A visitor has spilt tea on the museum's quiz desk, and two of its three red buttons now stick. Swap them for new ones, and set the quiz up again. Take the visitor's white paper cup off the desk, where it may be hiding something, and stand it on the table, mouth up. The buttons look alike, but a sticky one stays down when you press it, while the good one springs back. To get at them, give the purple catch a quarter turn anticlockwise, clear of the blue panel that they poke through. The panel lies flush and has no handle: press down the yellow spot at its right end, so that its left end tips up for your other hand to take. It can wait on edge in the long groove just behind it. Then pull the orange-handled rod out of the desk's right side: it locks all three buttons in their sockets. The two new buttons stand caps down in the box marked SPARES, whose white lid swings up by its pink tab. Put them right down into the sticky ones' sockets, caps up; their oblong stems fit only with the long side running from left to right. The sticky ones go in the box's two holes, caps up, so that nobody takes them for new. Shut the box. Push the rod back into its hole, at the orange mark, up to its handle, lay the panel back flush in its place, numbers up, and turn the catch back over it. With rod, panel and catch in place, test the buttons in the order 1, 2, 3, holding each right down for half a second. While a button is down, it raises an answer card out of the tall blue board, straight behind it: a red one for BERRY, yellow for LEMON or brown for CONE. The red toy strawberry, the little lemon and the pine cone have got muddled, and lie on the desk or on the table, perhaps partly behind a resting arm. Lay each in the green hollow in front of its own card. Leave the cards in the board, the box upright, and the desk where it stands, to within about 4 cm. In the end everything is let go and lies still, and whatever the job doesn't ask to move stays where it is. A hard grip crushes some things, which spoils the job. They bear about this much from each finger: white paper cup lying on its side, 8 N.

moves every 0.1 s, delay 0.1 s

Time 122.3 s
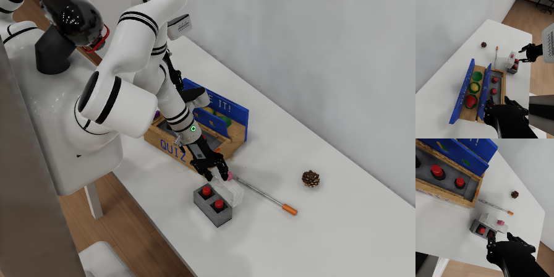C544 R502732444545589489584454470041e471604451 L473721509534588467448488416040e392637540

R503493508493484503500 L483504530495502484500
R504494506495484505500 L483506527496503484500
R504494505497484506500 L484507525495502484500
R504495504499483508500 L485507520495502484500
R503496503501484509500 L487507518496502485500
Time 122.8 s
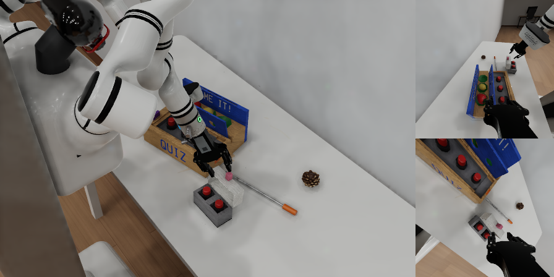C544 R504729446542590492591458503041e475601448 L467720524557571458438504422040e372648537

R501497502501491506500 L490506508497501491500
R501497501502490506500 L493504506497501492500
R503497502503486508500 L495501508498502491500
R503497499502490506500 L495504507498500495500
R502497501503491507500 L498502499
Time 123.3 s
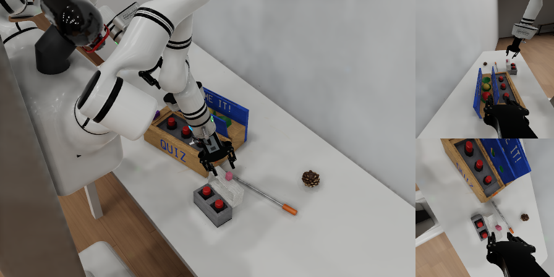C544 R506727447532595503592469524041e485595440 L463722530567558455437514424040e369656533

R503497501504486509500
R506496499506485510500
R506496498507486510500
R506496498508486509500
R507496498508486509500
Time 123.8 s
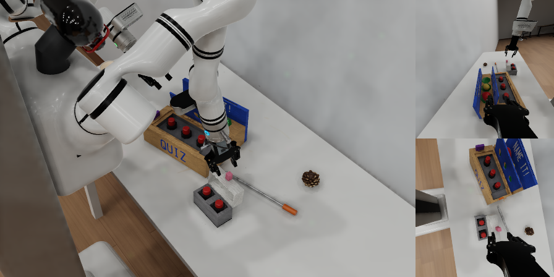C544 R507726446514598517586480547041e501593424 L463722530568557454437514424040e370657532

R507497498507489507500
R507497499506492505500
R503498500504496503500
R503499500
R501499501
